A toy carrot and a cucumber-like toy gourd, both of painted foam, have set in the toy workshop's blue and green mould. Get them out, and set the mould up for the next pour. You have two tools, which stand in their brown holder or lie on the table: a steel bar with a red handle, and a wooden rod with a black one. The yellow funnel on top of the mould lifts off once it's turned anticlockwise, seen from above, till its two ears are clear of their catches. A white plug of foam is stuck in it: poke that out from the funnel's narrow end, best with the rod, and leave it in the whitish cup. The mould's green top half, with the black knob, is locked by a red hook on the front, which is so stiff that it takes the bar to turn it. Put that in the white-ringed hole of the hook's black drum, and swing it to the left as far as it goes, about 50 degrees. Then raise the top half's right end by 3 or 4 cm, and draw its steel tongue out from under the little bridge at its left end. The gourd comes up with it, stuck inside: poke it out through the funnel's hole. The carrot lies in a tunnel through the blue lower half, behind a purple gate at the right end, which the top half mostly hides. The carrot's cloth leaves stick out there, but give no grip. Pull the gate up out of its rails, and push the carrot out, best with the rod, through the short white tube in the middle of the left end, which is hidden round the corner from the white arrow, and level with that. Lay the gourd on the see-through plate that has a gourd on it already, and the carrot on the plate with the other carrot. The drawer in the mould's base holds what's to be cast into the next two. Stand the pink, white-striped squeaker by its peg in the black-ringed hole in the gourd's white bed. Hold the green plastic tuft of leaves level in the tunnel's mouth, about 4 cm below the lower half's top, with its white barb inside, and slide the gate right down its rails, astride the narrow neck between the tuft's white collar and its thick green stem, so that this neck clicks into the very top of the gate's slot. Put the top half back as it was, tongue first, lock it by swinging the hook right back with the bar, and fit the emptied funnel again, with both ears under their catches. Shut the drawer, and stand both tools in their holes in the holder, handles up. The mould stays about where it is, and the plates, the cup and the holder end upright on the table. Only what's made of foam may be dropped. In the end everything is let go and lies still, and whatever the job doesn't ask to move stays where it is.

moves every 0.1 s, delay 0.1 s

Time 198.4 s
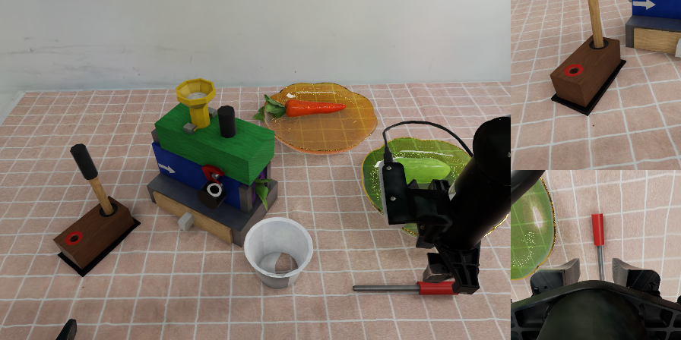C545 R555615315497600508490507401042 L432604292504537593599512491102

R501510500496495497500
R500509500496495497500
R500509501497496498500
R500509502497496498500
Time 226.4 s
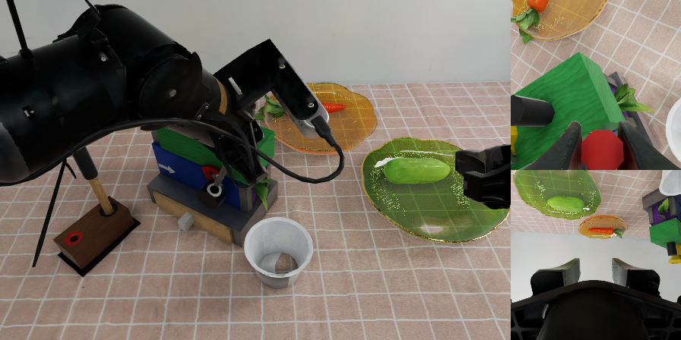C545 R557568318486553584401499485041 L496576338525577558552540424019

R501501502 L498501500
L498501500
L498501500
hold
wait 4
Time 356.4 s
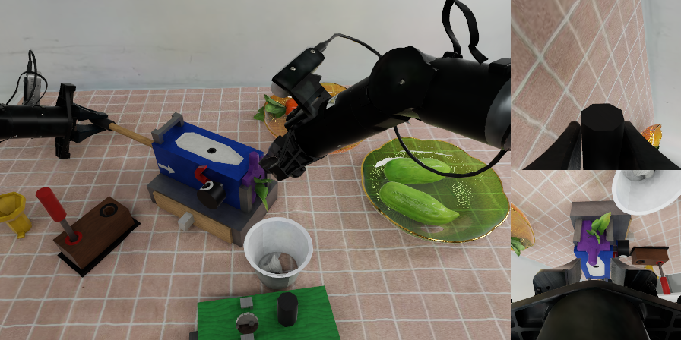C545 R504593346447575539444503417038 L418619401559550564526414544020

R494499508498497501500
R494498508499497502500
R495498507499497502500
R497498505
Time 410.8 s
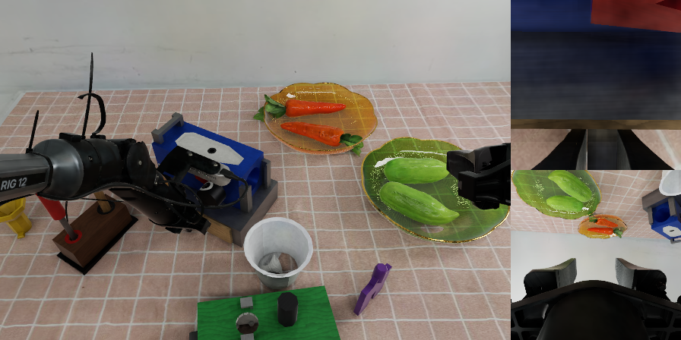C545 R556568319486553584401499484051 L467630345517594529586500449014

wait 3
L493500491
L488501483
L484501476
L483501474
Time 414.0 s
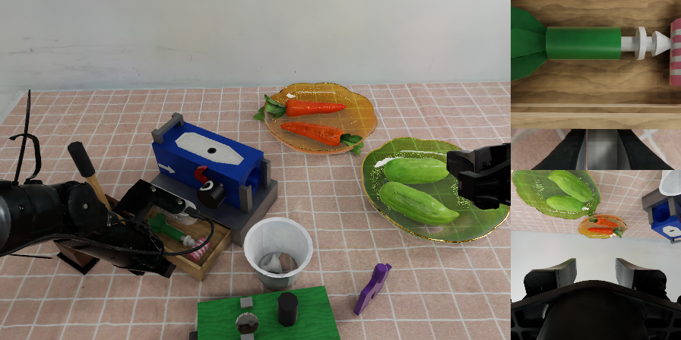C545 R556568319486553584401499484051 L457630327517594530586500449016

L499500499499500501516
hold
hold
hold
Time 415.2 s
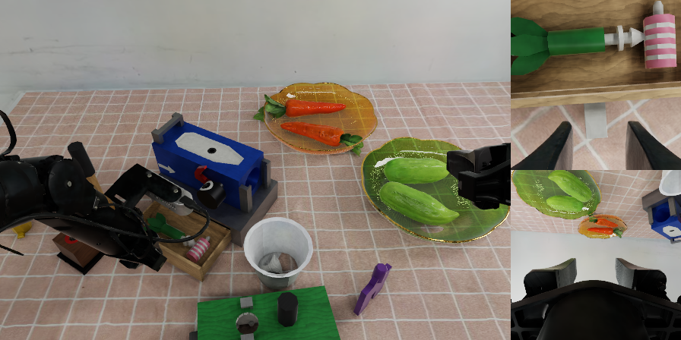C545 R556568319486553584401499484051 L457620326517595526580502441029

L503495509501522507500
L503497509500522507500
L504498509500523507500
L504498509500523506500
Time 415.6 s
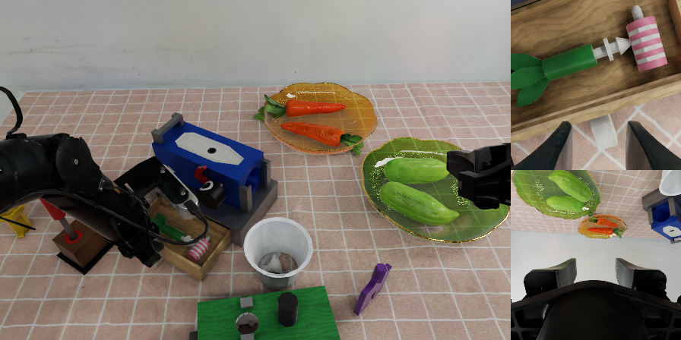C545 R556568319486553584401499484051 L458618328516596523564507423029

L504498508500524506500
L505498508500524506500
L505498508500524505500
L505498508500523505500
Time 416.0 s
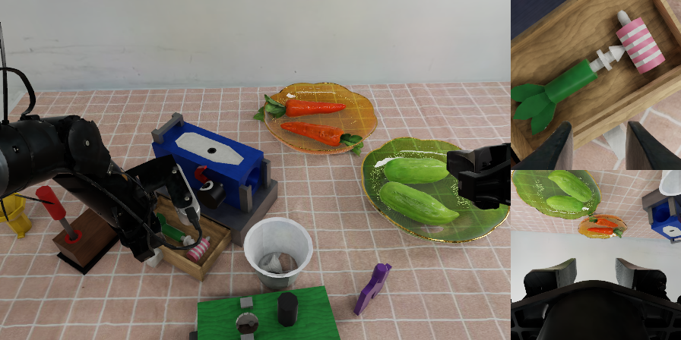C545 R556568319486553584401499484051 L460618331516597519542511410029

L505498507500524505500
L505498507500524505500
L505498506500524505500
L506498506500524505500
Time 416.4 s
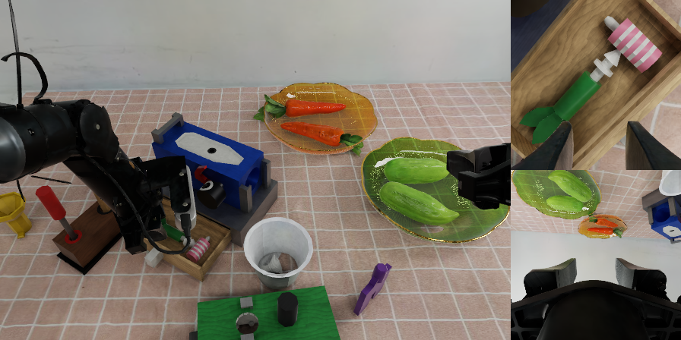C545 R556568319486553584401499484051 L461617334515598515517512402029

L506498506500524504500
L505499506500524504500
L505499505500525504500
L505499505499525504500
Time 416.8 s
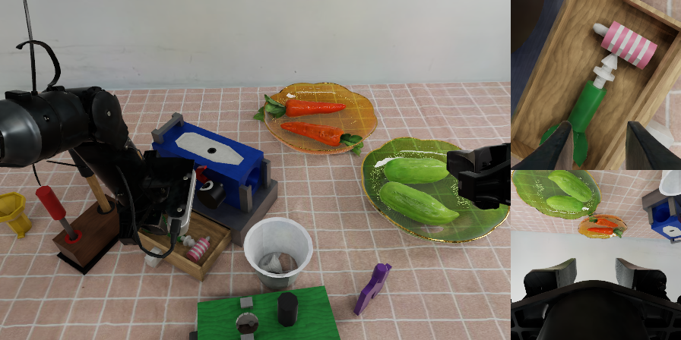C545 R556568319486553584401499484051 L463617336514598511492512401029

L505498505499525503500
L504502503499519502500
L504505502499513502500
L504508502499509501500
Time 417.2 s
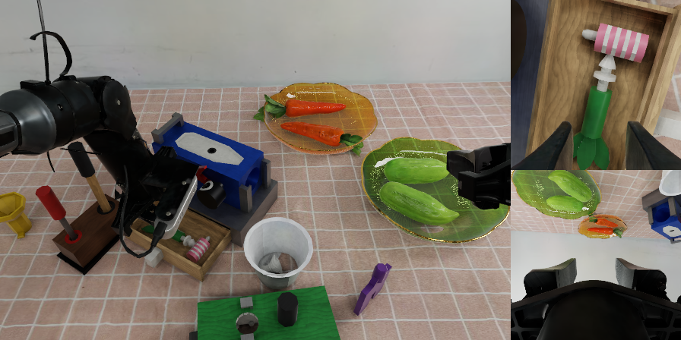C545 R556568319486553584401499484051 L464617337513599507468511406029

L504508502500508501500
L503506502500506501500
L503502502501504500500
L503501502
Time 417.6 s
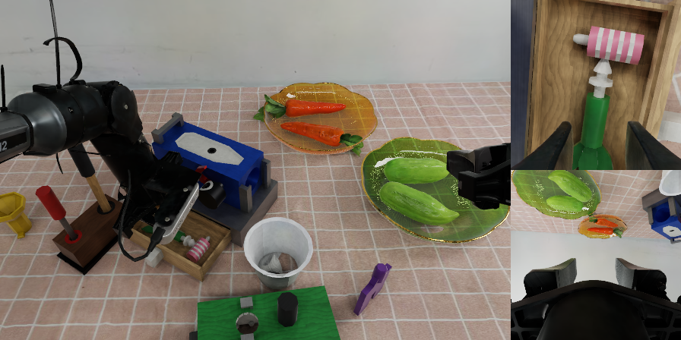C545 R556568319486553584401499484051 L465619337512599505462509408029

L502500503
L502500502
L502500502
L502500502
L502500502
L502500502
L502500502
L502500502
L502500502
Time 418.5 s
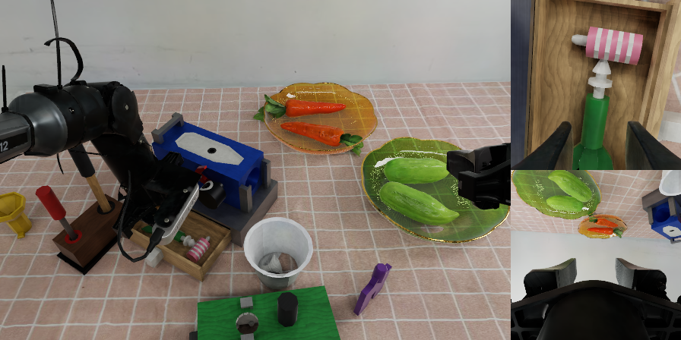C545 R556568319486553584401499484051 L465620337512599505461509408029

L502500501
L502500501
L501500502
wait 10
L502508500
L504515500
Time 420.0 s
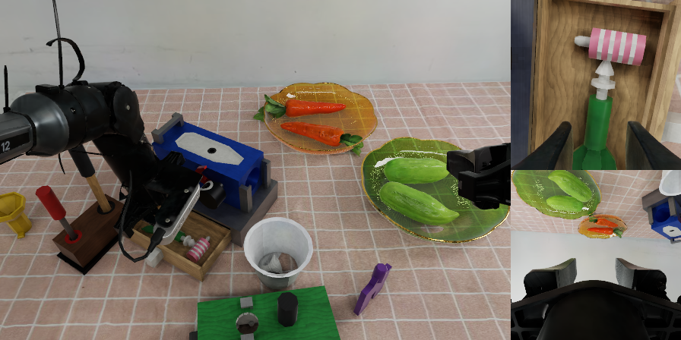C545 R556568319486553584401499484051 L465620337513599505460510409029

L504514499
L504516496
L504515496
L503516496
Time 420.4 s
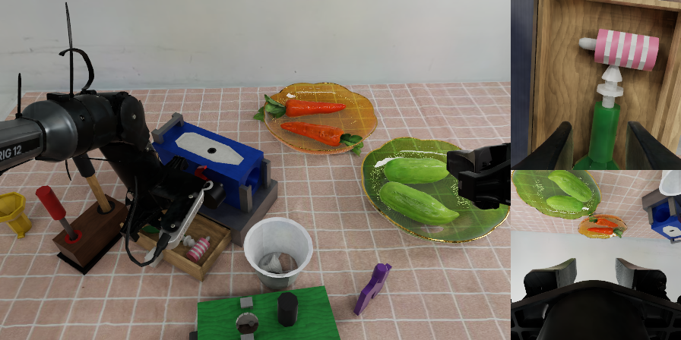C545 R556568319486553584401499484051 L466624338512599507461511409029

L503512496
L502510496
L502510496
L503511496
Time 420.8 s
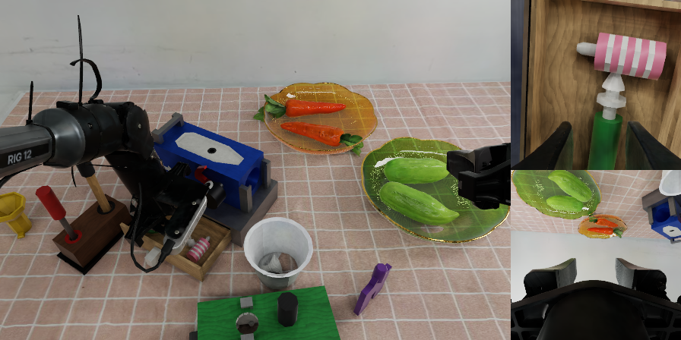C545 R556568319486553584401499484051 L466627339512599507461511409029

L503512496
L503511495
L502508495
L501505495
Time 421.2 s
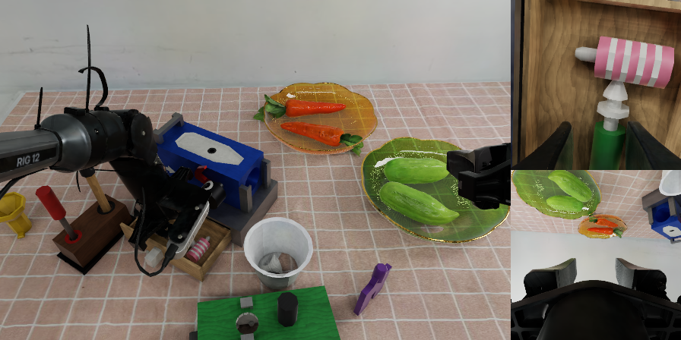C545 R556568319486553584401499484051 L467630339513599507461511409029

L501504495
L501503495
L501502496
L501502497
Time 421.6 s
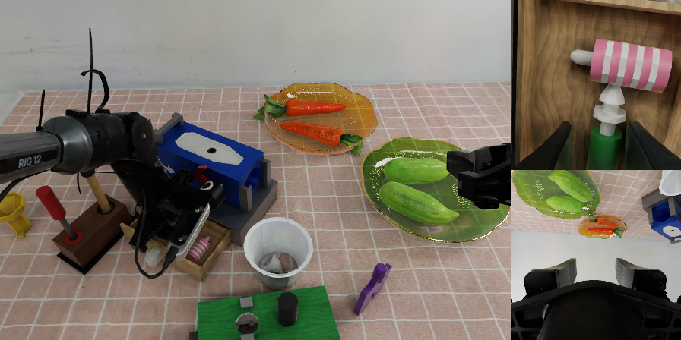C545 R556568319486553584401499484051 L467630338513599506461511409029

L501502497
L501502497
L501502497
L501502497
L501501497
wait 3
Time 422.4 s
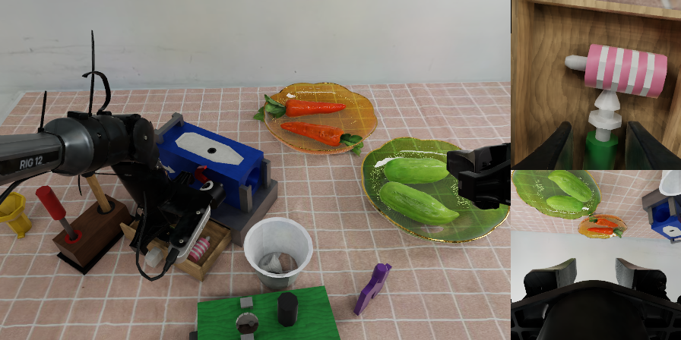C545 R556568319486553584401499484051 L467631338513599505460510409029

L499500500499500500471
L500500500499500500471
L500500500500500500483
L500499501500500500484
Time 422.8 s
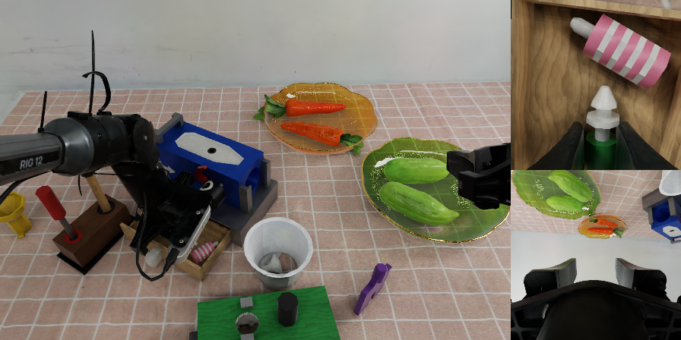C545 R556568319486553584401499484051 L467631338513599505460510409017

L500499501500500500484
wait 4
L499487501
L499475501
L500464499
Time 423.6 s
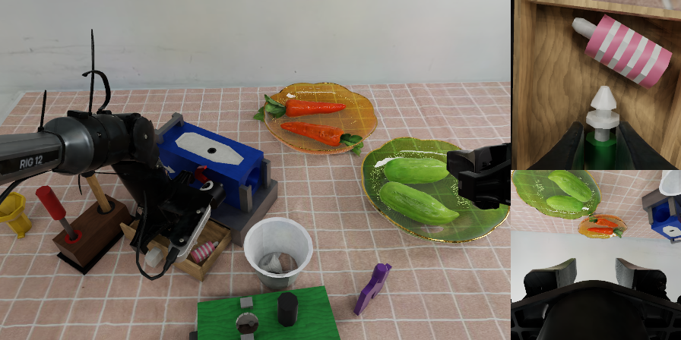C545 R556568319486553584401499484051 L467630338513599505460510409017

L499458498
L502464494499493497490
L507472488498486494490
L510480485497481491490
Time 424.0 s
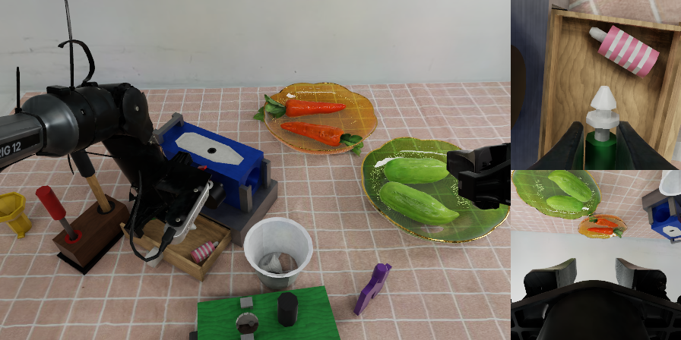C545 R556568319486553584401499484051 L469619337515599506463511408017

L513485483496479489490
L514488483496479489490
L514489485496478489490
L515488488497478489490
